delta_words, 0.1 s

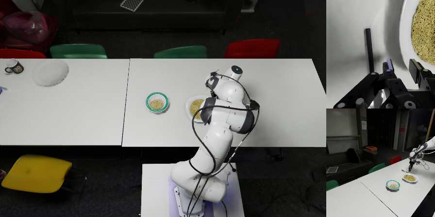R 371 1292 731, -14 99 3, -98 -13 -14, 32. Camera 1364, 0 89 45, 100 0 0

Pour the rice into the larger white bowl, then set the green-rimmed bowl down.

R left 94 up 14 near 18 tipnear 2 cw 3 tipleft 14 close 1
